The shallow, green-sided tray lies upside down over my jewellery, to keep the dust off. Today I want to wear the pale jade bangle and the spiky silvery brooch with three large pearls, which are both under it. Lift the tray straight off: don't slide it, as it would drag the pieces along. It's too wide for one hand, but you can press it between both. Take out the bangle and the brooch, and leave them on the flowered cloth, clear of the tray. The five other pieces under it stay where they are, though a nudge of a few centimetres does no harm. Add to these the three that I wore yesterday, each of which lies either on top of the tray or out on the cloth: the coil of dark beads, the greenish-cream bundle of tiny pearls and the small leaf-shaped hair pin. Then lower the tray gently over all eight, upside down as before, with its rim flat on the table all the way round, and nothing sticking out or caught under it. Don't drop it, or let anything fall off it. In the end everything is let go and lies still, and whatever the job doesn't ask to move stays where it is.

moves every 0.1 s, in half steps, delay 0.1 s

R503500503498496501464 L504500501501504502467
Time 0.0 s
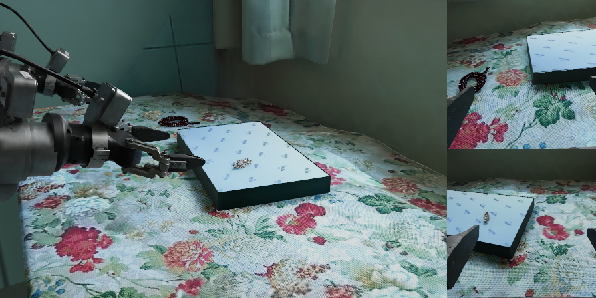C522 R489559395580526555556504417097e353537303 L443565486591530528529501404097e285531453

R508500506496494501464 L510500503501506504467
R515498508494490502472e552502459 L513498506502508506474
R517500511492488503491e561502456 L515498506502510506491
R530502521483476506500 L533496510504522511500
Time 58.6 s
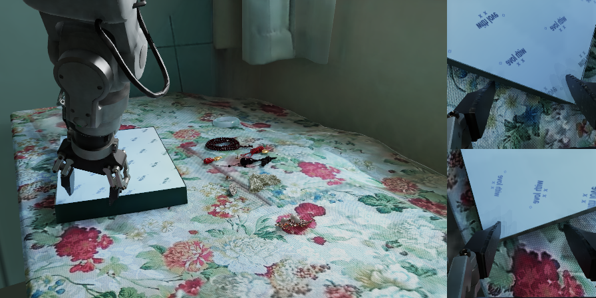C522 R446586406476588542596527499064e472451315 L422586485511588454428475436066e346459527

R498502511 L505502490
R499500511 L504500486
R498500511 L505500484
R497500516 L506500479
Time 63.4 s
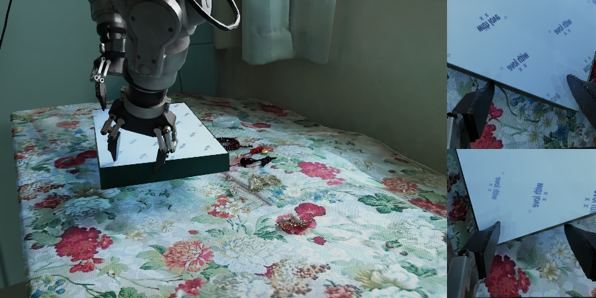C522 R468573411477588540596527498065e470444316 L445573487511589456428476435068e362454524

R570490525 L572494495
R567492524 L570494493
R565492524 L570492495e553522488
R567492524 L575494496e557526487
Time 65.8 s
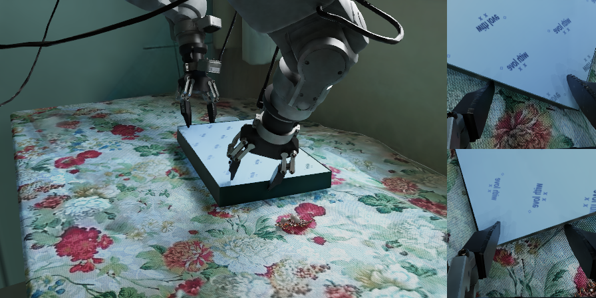C522 R511586419477588541596526498065e479463337 L487586495510589455428476435068e402476508

R497500510 L507502483
R499496511 L508498485
R498494511 L508496485
R497494510 L507496483
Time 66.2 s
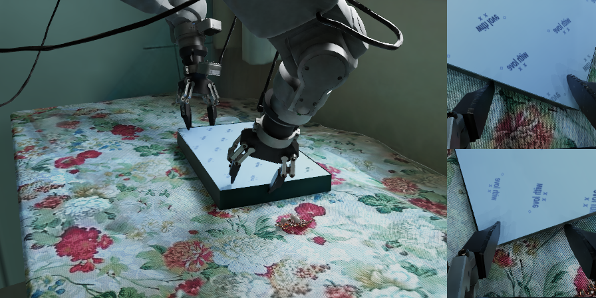C522 R511587419477588541596526498065e479463337 L487587495511589455428476435068e402477508

R497494510 L507496483
R497494510 L507496483
R496496508 L505496484
R496496508 L505496484
R496496508 L505496484
R498496507 L505496484
R498496507 L503496484
R496496508 L505496484
R496496508 L503498484
R496496508 L503498484
R496498508 L503500484
R496500508 L503502484
R499498498 L503498495
R502494489 L499494504
R506474479 L496476512
R510458473 L494462519
R507430464 L486428528
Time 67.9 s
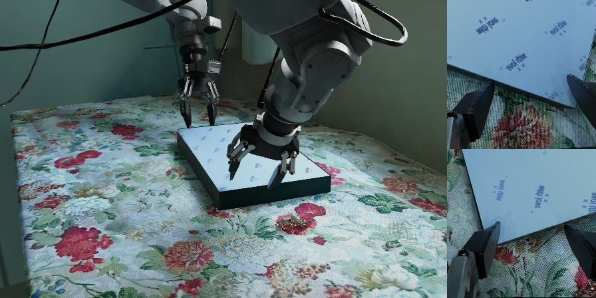C522 R511582418476587543596527500065e478460333 L487583495510588453427475437068e401474509

R497412453 L474408530
R483412443499502498535e469446414 L456408526503498501533
R468424437499502498535e463454405 L439420519503498501533
R469450451498502501526 L445448512503500501525
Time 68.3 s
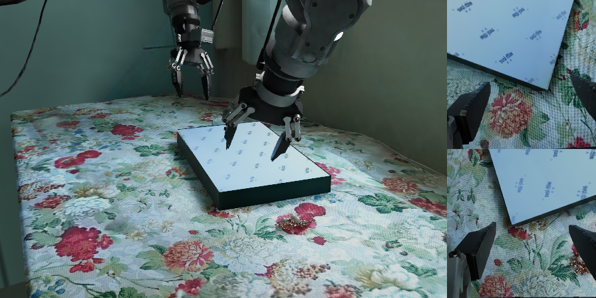C522 R508565408477587543596526499091e474451323 L480565499511588453428475436093e393464514

R479466469497500499509 L463466508501500502508e455478522
R490490478 L480488505e477496512
R500502481 L490498508
R504508486 L494504508
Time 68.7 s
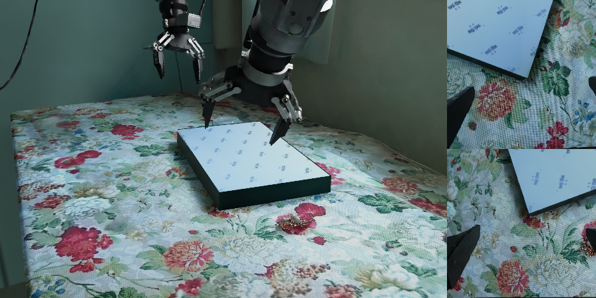C522 R504560406477587543597526499099e471447315 L476560499511587453427474436100e386460518

R506508485 L495506510
R506508487 L495504510
R506508487 L495504510
R505504490 L496504508
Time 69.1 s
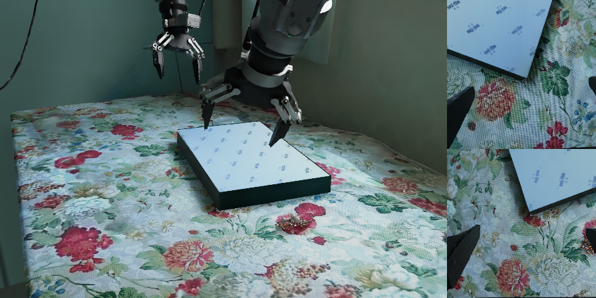C522 R505561405477587543597526499099e471447315 L475561499510588453428474436100e386460518

R502504493 L497502505
L499502504
hold
hold
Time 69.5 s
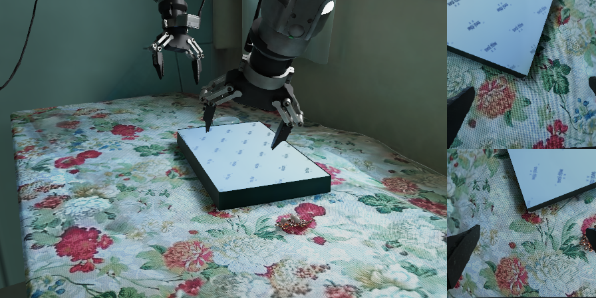C522 R505561404477588542597526498099e471447315 L475561500510588453428474436100e386460518

hold
hold
hold
hold
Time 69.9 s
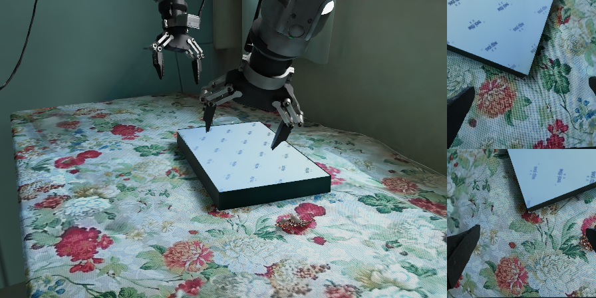C522 R505561404477588542597526498099e471447315 L475561500510588453428474436100e386460518

hold
hold
hold
hold
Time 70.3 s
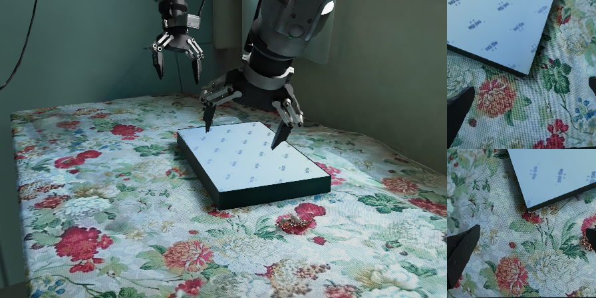C522 R505561404477588542597526498099e471447315 L475561500510588453428474435100e386460518

hold
hold
hold
hold
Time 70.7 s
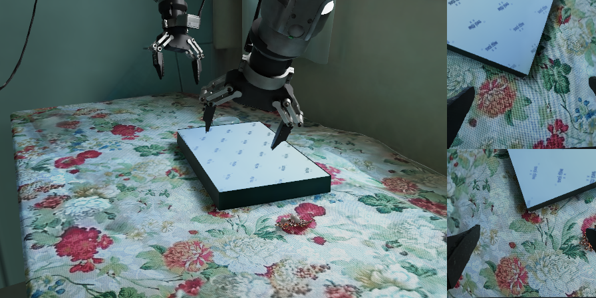C522 R505561404477588542597526498099e471447315 L475561500510588453428474435100e386460518

done
